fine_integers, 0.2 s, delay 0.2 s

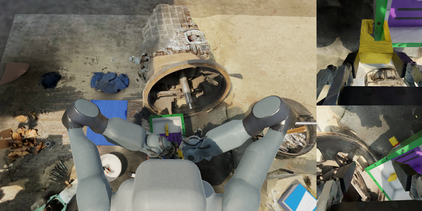R 366 -158 289, 47 -12 -87, -72 51 -46, 66. L 280 -91 223, 5 -48 -88, 99 11 0, 52. Camera 7 17 1583, 38 1 -93, 2 -100 -1
36611,-15798,28913,-13081,23928,-4850,6609,28048,-9134,22317,18234,20311,-4702,5189

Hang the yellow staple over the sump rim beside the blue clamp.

36601,-15809,28904,-13084,23939,-4854,6654,28026,-9122,21332,18240,20328,-4712,1118
